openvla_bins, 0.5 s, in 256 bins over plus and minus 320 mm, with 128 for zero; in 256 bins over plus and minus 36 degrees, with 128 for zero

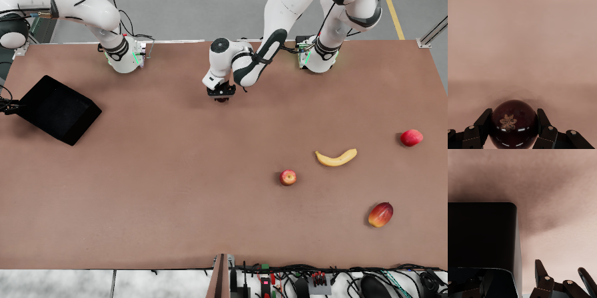R -995 -218 1101, 36 -26 90, -86 -47 21, 55. L -12 -264 1165, 1 33 94, -100 4 -1, 59. Camera 1043, -1 -33 -94

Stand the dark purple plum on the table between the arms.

128 128 128 128 128 128 146 128 128 128 128 128 128 72
